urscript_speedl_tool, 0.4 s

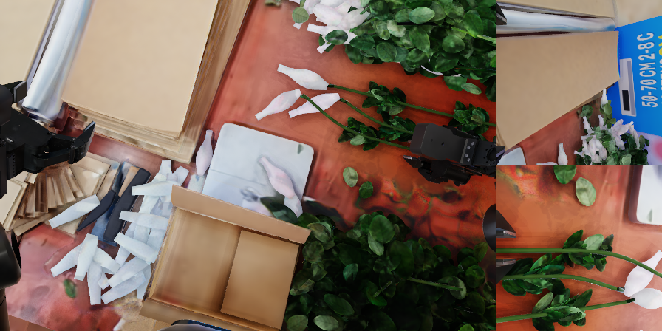R 300 977 226, -40 87 28, 27 -18 95, 21. L -257 757 245, 42 57 71, 86 1 -51, 107. Camera 1002, 0 98 20, 100 0 0

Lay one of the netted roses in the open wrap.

speedl(in_tool([0.002, 0.001, 0.000, 0.01, 0.00, 0.00]), a=5) # right
rq_move(247) # right
speedl(in_tool([0.000, 0.000, 0.000, 0.00, 0.00, 0.00]), a=5) # left
rq_move(0) # left
